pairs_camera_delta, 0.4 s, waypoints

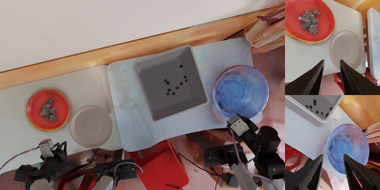R 413 110 890, -22 -58 78, 66 -68 -32, 48. L -397 242 962, 11 -58 81, 93 -22 -29, 37. Camera 1109, 6 2 -100

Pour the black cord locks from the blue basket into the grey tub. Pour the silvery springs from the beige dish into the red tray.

R: position x=+2 y=+11 z=-11 rotation rx=-3.3 ry=-0.2 rz=-0.7 grip=+1 | L: position x=+12 y=+5 z=-18 rotation rx=-1.3 ry=+2.6 rz=+1.1 grip=+1
